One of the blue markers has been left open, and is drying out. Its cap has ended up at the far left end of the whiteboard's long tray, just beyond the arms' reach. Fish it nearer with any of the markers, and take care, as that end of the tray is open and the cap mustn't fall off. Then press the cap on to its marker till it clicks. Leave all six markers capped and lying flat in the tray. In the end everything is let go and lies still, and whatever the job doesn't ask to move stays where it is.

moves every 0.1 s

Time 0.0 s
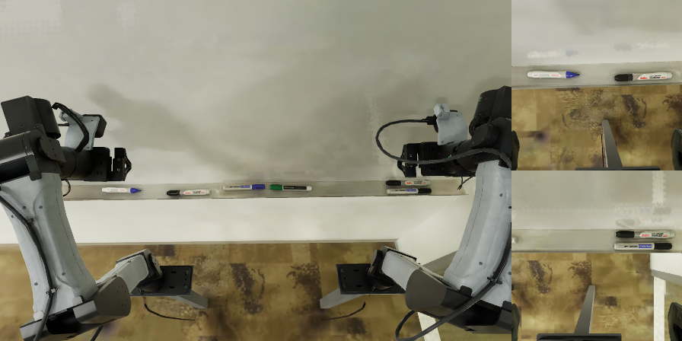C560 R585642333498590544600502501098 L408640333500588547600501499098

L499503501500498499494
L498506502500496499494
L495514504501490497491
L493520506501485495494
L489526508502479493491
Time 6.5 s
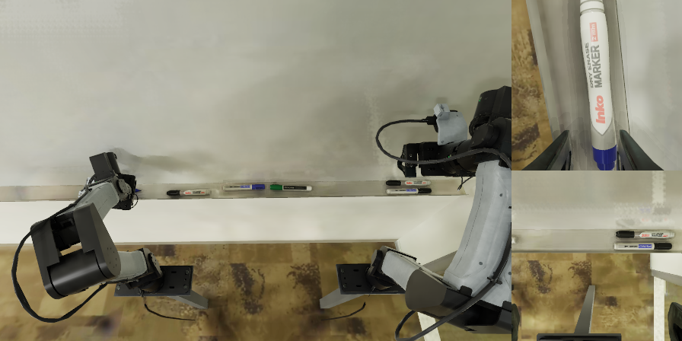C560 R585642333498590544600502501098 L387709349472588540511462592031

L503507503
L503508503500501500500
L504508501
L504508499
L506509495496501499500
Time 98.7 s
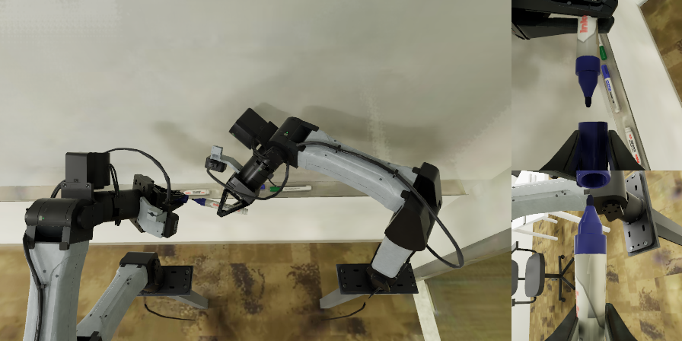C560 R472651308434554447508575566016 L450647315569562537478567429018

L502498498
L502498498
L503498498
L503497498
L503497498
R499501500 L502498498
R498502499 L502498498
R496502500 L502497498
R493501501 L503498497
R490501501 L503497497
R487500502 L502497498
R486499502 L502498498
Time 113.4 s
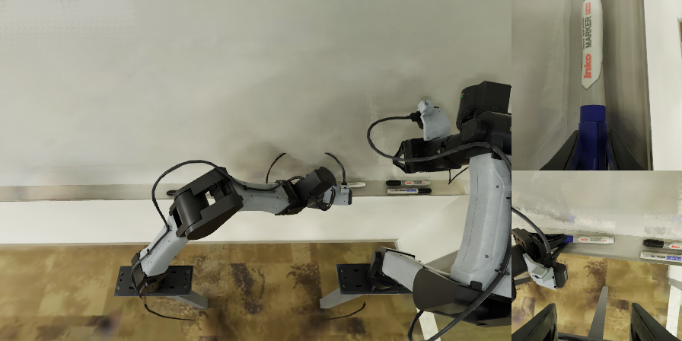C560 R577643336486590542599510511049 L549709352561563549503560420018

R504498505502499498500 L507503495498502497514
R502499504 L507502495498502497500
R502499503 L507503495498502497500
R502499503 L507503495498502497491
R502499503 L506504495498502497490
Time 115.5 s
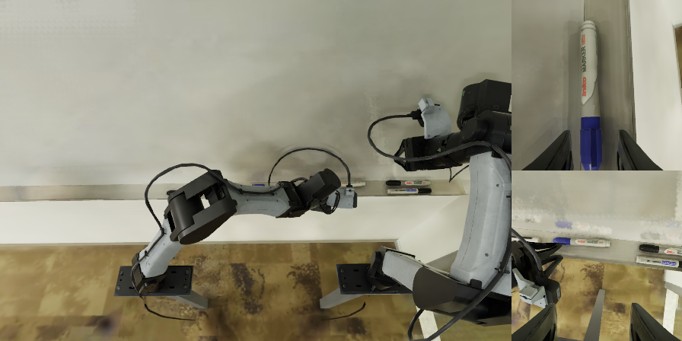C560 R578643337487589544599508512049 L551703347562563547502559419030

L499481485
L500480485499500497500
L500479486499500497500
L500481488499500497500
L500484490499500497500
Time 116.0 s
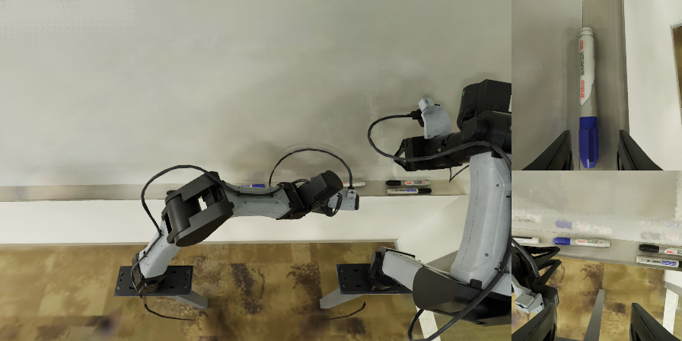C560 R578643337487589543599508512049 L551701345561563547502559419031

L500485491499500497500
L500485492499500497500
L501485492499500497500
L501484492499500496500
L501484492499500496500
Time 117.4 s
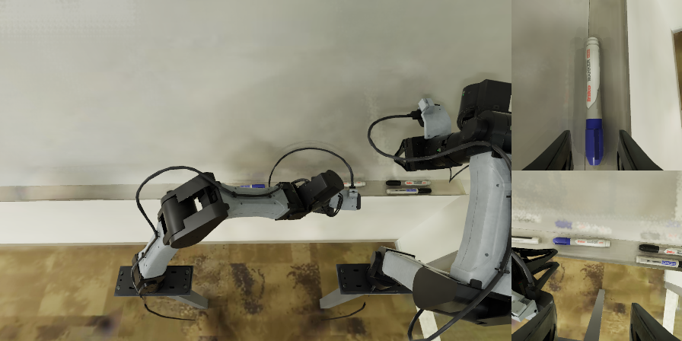C560 R578643337487589543599508512049 L551697344563562548503559419031

L500500497
L500500497
L500500497
L500500497
L500500497
L499500497
L500499498
L501498498
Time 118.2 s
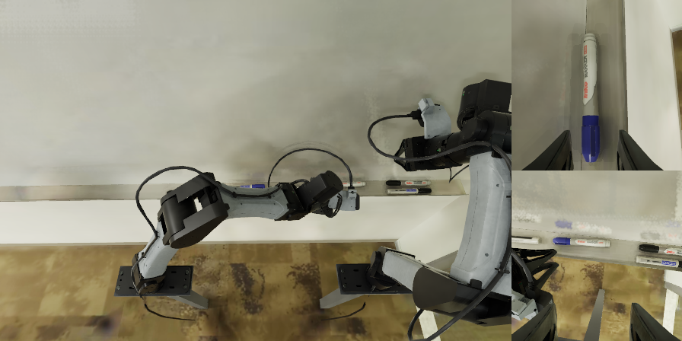C560 R578643337487589543599508512049 L550698343562562547503558419031

L502497499
L502497499
L502497499
L502497499
L502497498
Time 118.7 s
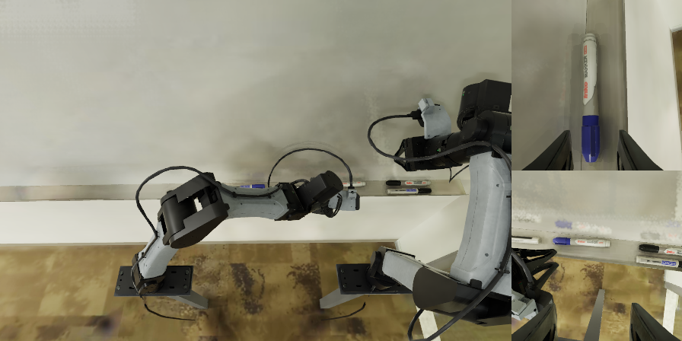C560 R578643337487589543599508512049 L550698343562562547503558419031

L502497499
L501497499
L501498499
L501498499
L501498499
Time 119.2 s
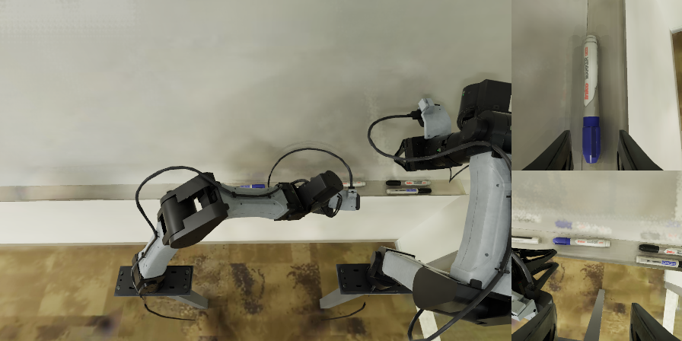C560 R578643337487589543599508512049 L551698343563562547504558419031

L501498499
L501498499
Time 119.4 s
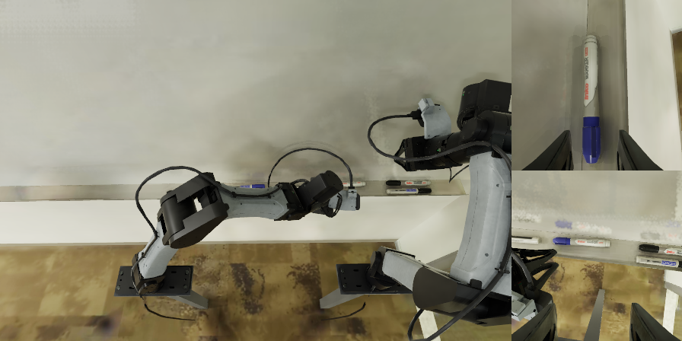C560 R578643337487589543599508512049 L551697343563562547504558419031

done
